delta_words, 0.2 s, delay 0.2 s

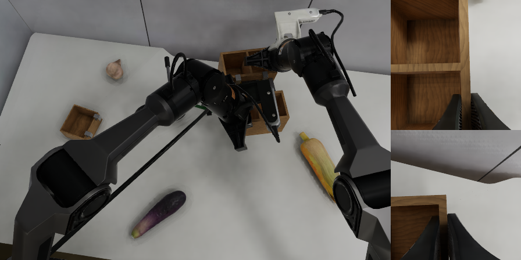R 183 703 456, -8 86 50, 99 1 14, 5. L 112 700 289, 46 89 3, 12 -4 -99, 6. Camera 865, 0 93 36, 100 0 0

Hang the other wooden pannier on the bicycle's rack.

R left 1 down 11 near 1 tipaway 0 close 5 L right 1 down 12 away 1 tipaway 0 close 6
